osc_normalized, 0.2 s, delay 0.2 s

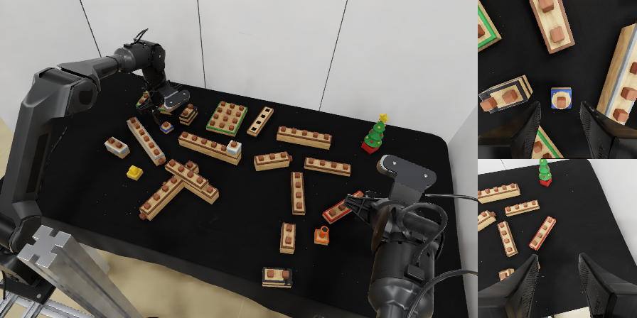R 234 -345 224, 66 -10 -75, -16 -99 -1, 47. L 479 248 59, 1 -2 -100, -90 43 -2, 48. Camera -133 -193 736, 60 20 -77, 32 -95 0

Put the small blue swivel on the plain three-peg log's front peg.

[0.000, 0.000, 0.000, 0.000, 0.000, 0.000, 0.05, 0.000, 0.000, 0.000, 0.000, 0.000, 0.000, 0.05]
